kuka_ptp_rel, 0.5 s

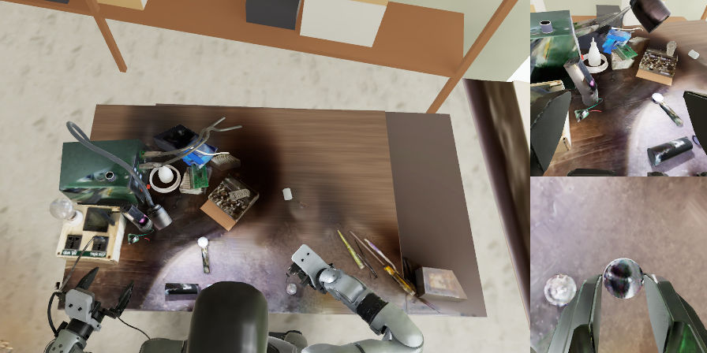R joints -36 -66 46 -21 55 44 6, 235 -138 48, 33 38 -87, 76 -65 0, 28. L joints 11 18 79 -40 -22 51 -81, 154 295 219, 92 -29 -27, -29 -96 5, 82. Camera 21 -31 1145, 40 1 -92, 7 -100 2

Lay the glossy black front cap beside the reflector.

R: PTP_REL {A1 16.00, A2 -1.49, A3 -2.69, A4 2.05, A5 -9.80, A6 -12.11, A7 3.18}
R: GRIP(16.9)
L: GRIP(81.8)
